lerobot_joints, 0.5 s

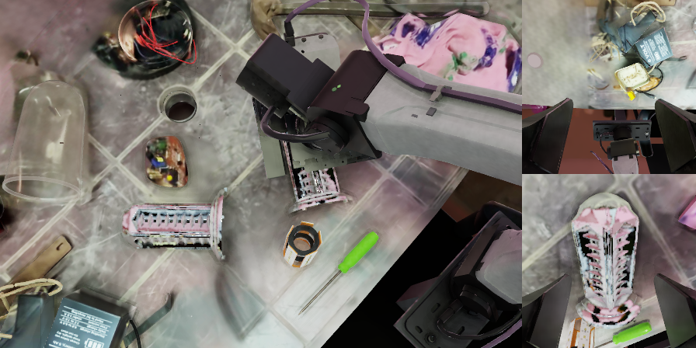R joints 9 87 50 -41 13 42, 260 -205 34, 23 -20 -95, -56 -82 3, 86. L joints 11 84 111 -88 6 10, 271 267 308, 49 -1 -87, -1 -100 1, 87. Camera 151 8 743, 19 -20 -96, -71 -71 0
{"right_j1.pos": 9.3, "right_j2.pos": 86.6, "right_j3.pos": 49.9, "right_j4.pos": -41.5, "right_j5.pos": 13.4, "right_j6.pos": 41.7, "right_grip.pos": 99, "left_j1.pos": 10.7, "left_j2.pos": 84.2, "left_j3.pos": 110.8, "left_j4.pos": -87.7, "left_j5.pos": 6.1, "left_j6.pos": 9.6, "left_grip.pos": 100}

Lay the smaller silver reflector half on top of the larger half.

{"right_j1.pos": 9.4, "right_j2.pos": 89.3, "right_j3.pos": 46.1, "right_j4.pos": -33.5, "right_j5.pos": 13.8, "right_j6.pos": 42.3, "right_grip.pos": 95, "left_j1.pos": 10.7, "left_j2.pos": 84.2, "left_j3.pos": 110.8, "left_j4.pos": -87.7, "left_j5.pos": 6.1, "left_j6.pos": 9.6, "left_grip.pos": 100}
